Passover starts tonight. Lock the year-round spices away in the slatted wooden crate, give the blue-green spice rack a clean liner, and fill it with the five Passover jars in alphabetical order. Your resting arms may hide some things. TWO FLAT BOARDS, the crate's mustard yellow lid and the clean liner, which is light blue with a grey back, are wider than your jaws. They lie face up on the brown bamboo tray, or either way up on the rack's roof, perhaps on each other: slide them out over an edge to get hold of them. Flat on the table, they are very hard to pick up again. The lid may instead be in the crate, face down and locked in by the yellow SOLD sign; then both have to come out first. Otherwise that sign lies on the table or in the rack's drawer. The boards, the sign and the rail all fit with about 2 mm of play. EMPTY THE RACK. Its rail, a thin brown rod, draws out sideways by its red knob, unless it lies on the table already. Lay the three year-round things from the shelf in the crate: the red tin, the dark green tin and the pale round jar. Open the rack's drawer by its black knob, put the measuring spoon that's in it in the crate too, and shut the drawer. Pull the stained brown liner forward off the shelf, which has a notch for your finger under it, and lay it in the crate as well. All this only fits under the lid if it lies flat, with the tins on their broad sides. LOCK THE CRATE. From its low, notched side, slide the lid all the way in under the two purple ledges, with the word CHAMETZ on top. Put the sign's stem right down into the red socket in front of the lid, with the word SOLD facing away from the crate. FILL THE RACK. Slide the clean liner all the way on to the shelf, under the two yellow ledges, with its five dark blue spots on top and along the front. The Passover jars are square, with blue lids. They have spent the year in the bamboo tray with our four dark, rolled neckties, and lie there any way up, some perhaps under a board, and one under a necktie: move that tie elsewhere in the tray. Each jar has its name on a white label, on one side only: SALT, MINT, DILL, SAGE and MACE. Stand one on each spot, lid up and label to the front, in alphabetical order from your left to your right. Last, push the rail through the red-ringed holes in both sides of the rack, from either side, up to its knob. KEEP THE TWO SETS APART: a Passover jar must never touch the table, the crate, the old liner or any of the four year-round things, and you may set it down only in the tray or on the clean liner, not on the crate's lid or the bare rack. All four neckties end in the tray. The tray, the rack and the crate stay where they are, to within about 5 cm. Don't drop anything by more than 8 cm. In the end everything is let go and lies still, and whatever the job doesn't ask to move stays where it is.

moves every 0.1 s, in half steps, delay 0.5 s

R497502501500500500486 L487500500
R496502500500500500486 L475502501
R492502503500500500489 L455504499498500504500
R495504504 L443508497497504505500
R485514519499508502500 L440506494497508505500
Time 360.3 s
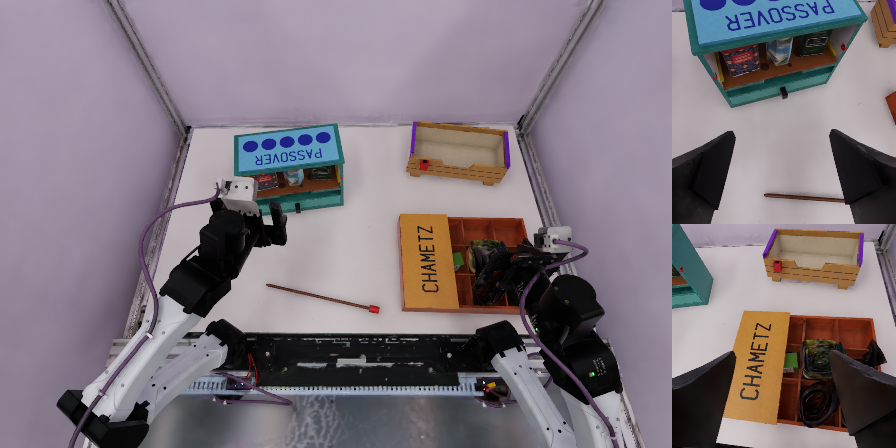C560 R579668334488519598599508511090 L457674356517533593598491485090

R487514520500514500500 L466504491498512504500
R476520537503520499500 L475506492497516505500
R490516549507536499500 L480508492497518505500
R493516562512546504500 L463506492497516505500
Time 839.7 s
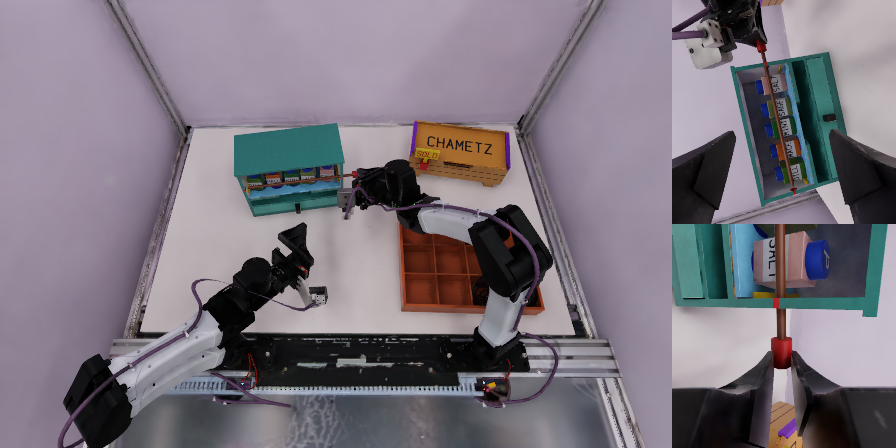C560 R510703404429538560492412546018 L478698352565526572483597480089

R489500499
R491500500
R496500500
hold
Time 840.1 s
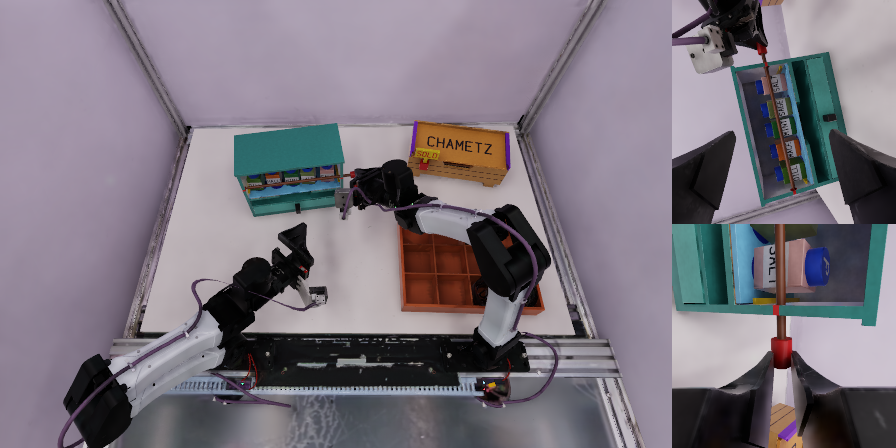C560 R508703404429538560492412546018 L478698352565526572483597480089

hold
hold
R492500498
R487500495
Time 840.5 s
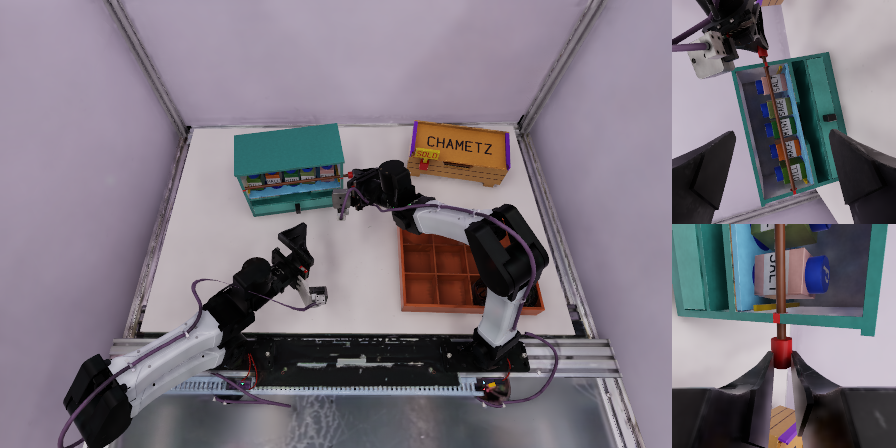C560 R507703404429538560492412546018 L478698352565526572483597480089

R482500495
R482500495
R481500497
R481500497
R488500498
R494500499
R493500496
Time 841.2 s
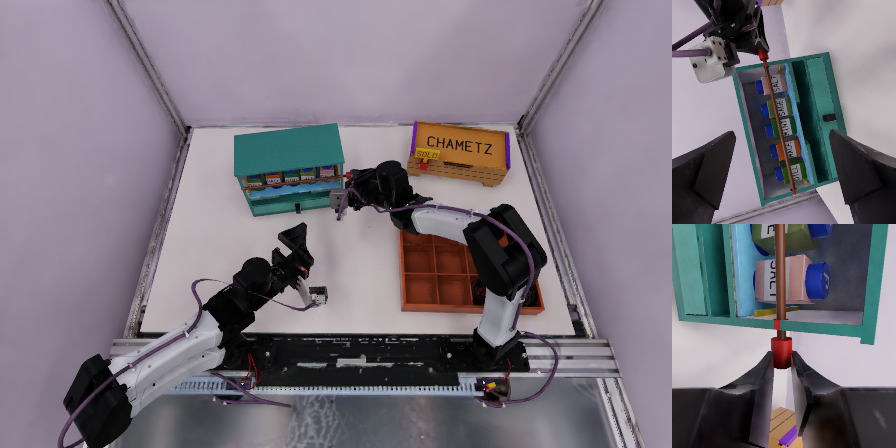C560 R505703403429538560492412546018 L478698352565526572483597480089

R493500496
R493500496
R493500496
R495500497
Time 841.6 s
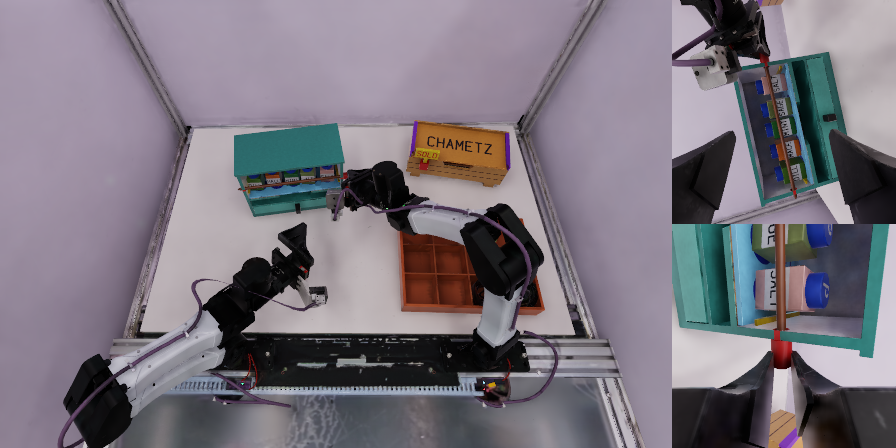C560 R503703403430538560492412546018 L478698352565526572483597480089

R495500497
R495500497
R495500497
R495500497
R496500498
R496500498
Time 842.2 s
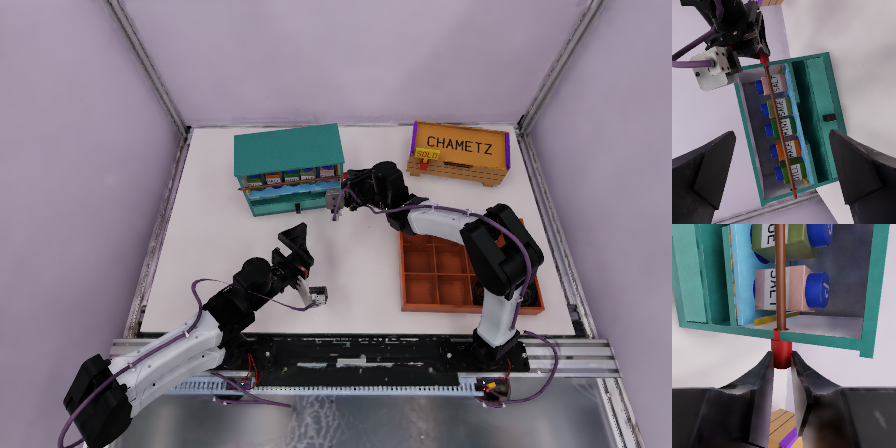C560 R503703403430538561492412546018 L478698352565526572483597480089

R495500497
R496500498
R496500498
R496500498
R496500498
R496500498
R496500498499498502529
R496500498499498502529
R496498498499498502527
R508494506
R512492508
R512492508
R512492508
R513486496
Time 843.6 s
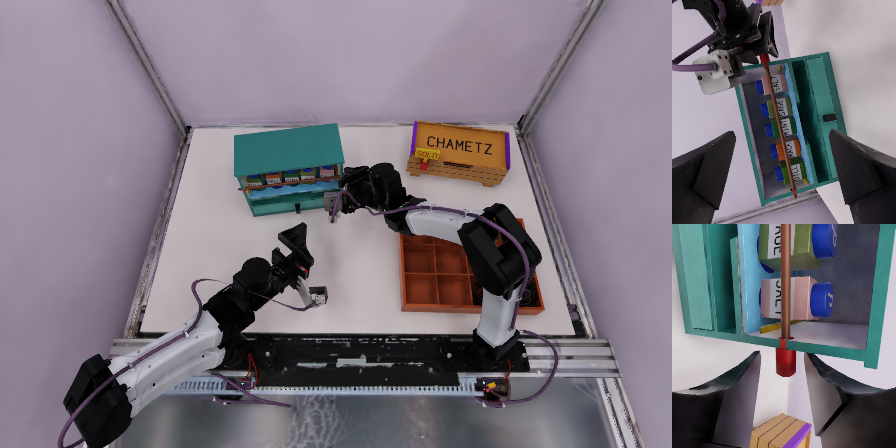C560 R501704402429538559491412547045 L478698352565526572483597480089

R516482481
R522476471
R526472462
R543464452
R553462449500504500500
R567468445495508506500
R572472443487512511500
R571484449477518522500
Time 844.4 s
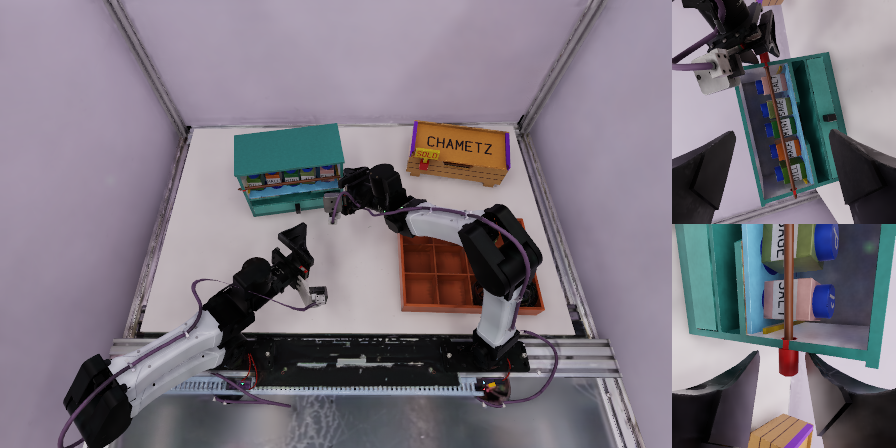C560 R502703400428538558492412547045 L478698352565526572483597480089

R569492459471524530500
R561498464466526536500
R559500465464526540500
R557492469466526543500
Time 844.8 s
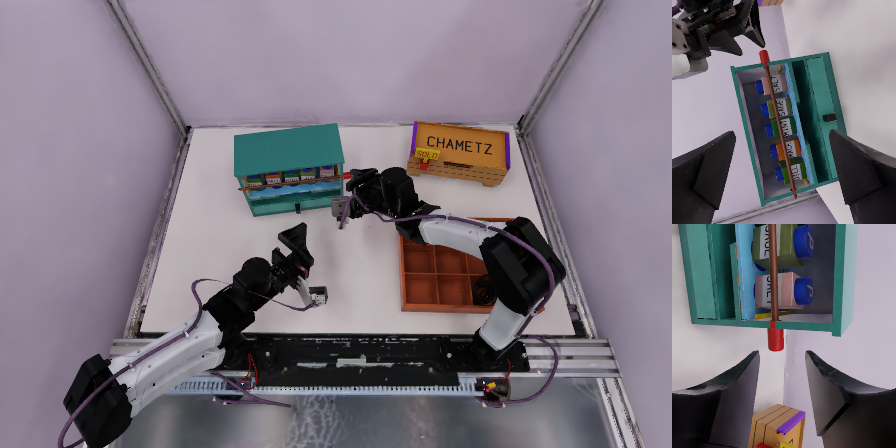C560 R507695393427534559496411545045 L478698352565526572483597480089

R557484469468528544500
R554480469470528545500
R554480469470528545500
R556484470468528544500
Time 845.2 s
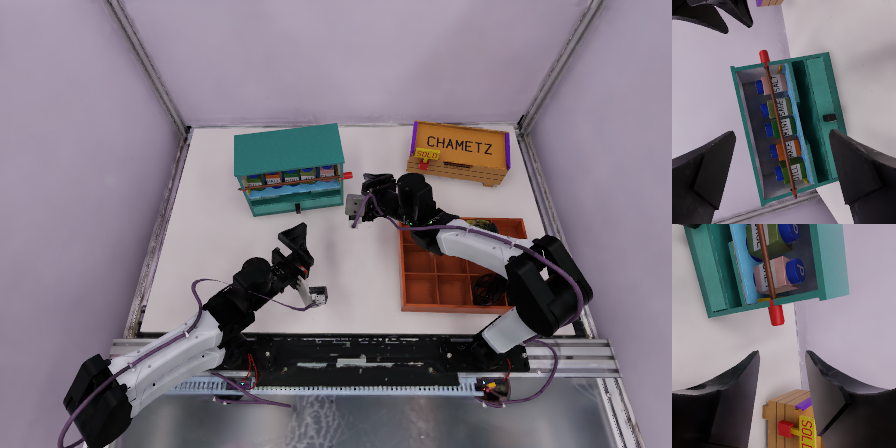C560 R514693387427531561513419557045 L478698352565526572483597480089

R558488471467530546500
R558490471467530546500
R558494471465530545500
R559494474466530543500
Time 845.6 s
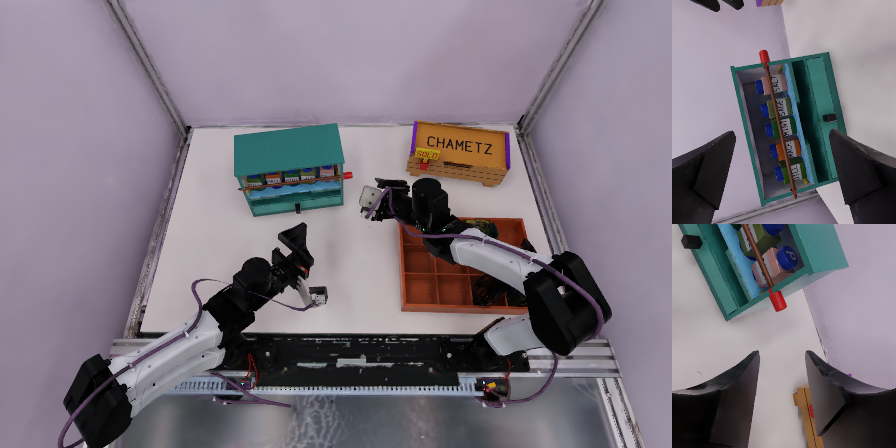C560 R520689383428524565535432565045 L478698352565526572483597480089

R560496475466532543500
R550510481471526530500
R548518482471526526500
R546526485470524523500
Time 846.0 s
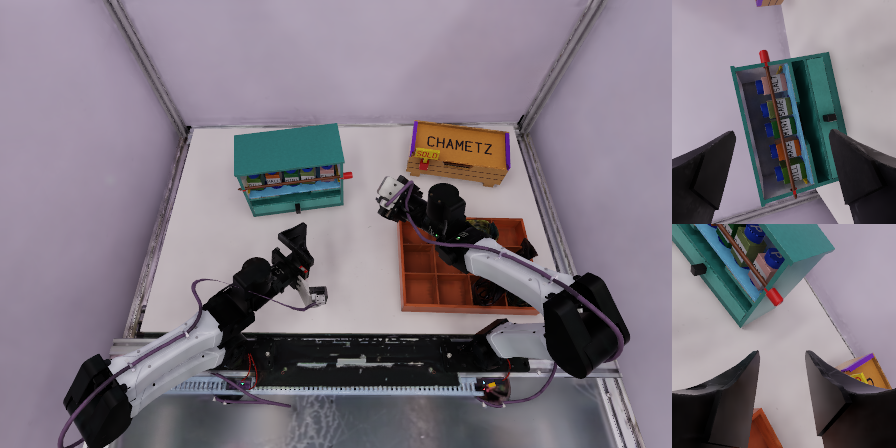C560 R525684378429518568554452569045 L478698352565526572483597480089

R549530485469524520500
R544530489475522514500
R541530490477522510500
R539534491478520509500
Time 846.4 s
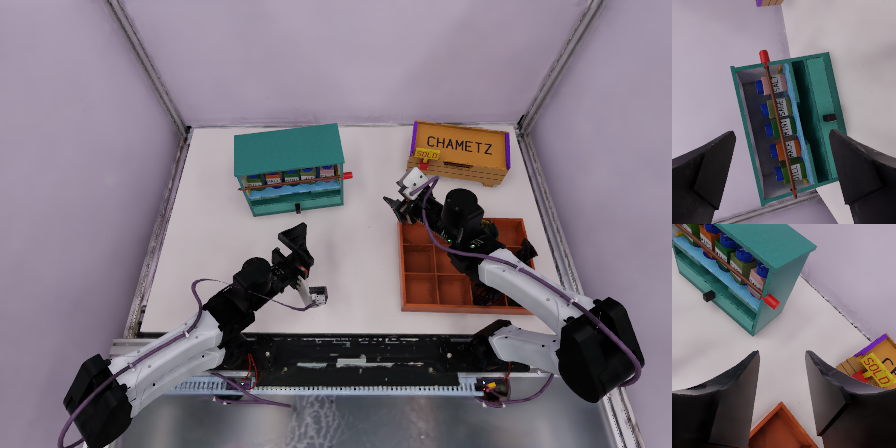C560 R529678375432510572567471568045 L478698352565526572483597480089

R541536490477520510500
R544532489478522511500
R544532489478522511500
R538534492481520506500
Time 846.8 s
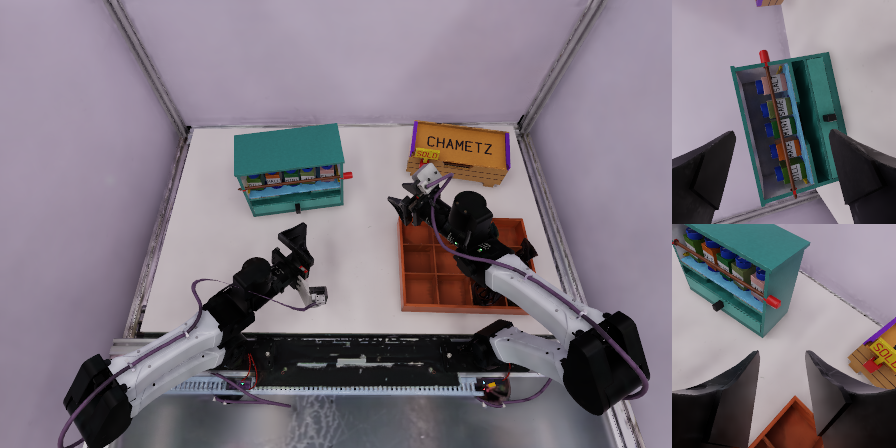C560 R531677373434509575573484566045 L478698352565526572483597480089

R535536498483516502500
R530540502486516497500
R530542502487514495500
R526538502489512494500
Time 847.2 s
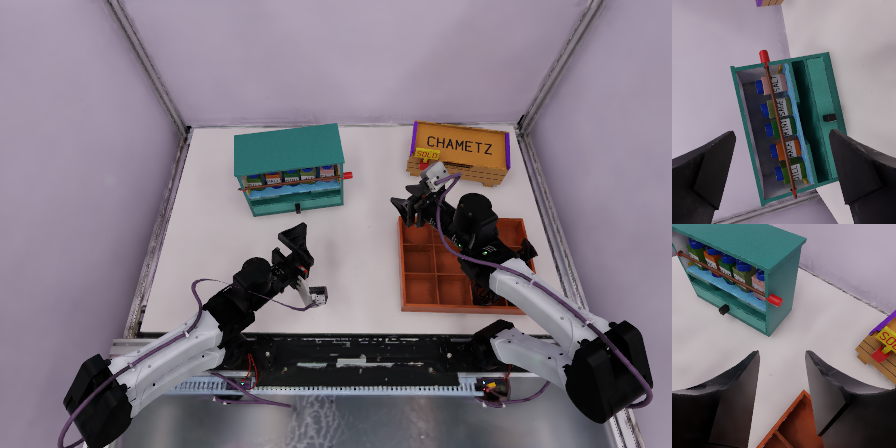C560 R534676371436509576576494564045 L478698352565526572483597480089

R526538502492512494500
R524532501492512494500
R518522500496508495500
R511506501
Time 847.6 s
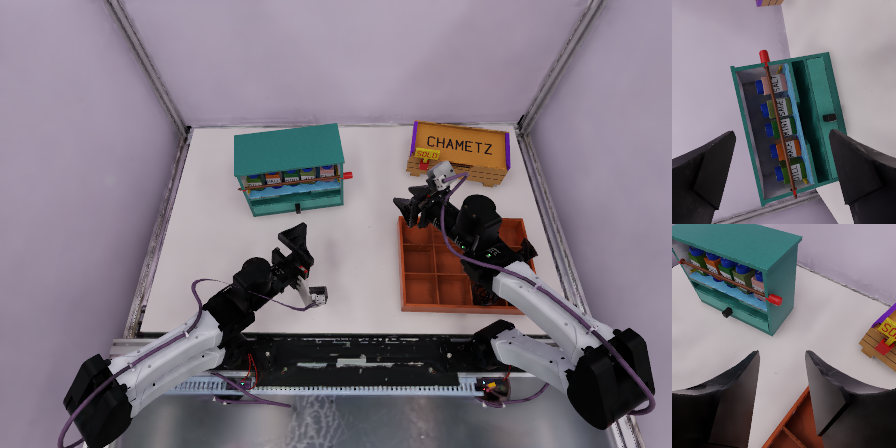C560 R535676371437509577578499563045 L478698352565526572483597480089

R504500502
hold
hold
hold
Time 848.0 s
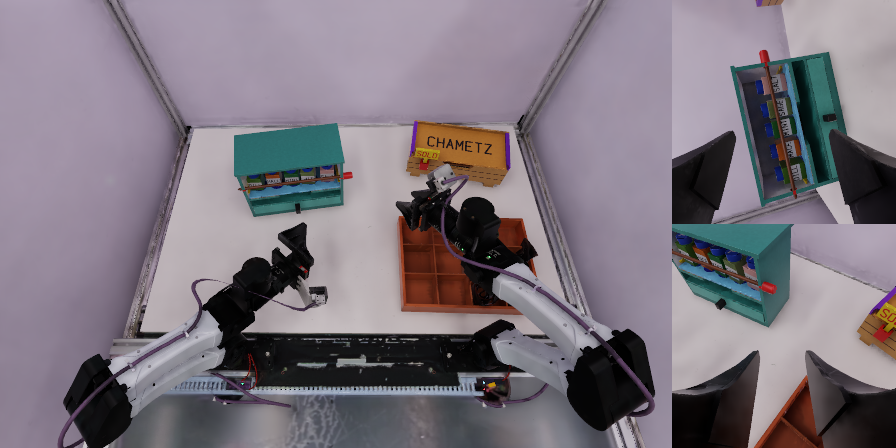C560 R537680371441514580580500559045 L478698352565526572483597480089

hold
hold
hold
hold
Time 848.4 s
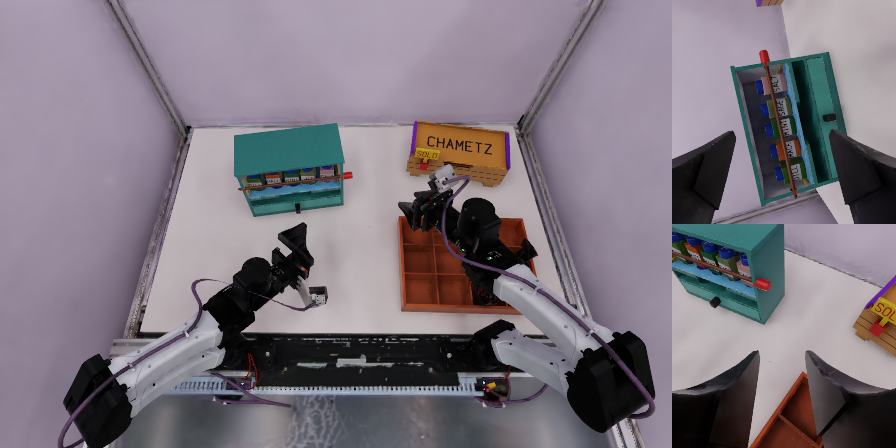C560 R538680371442514581581499558045 L478698352565526572483597480089

hold
hold
hold
hold
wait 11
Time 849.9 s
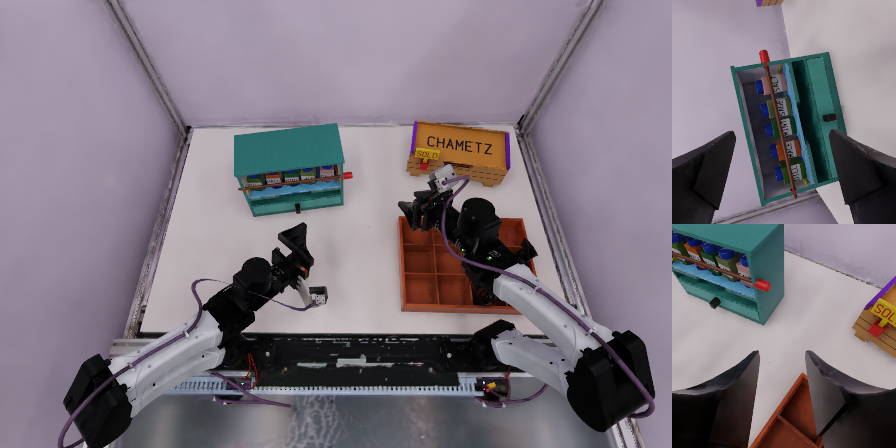C560 R538680371442514581581499558045 L478698352565526572483597480089

done
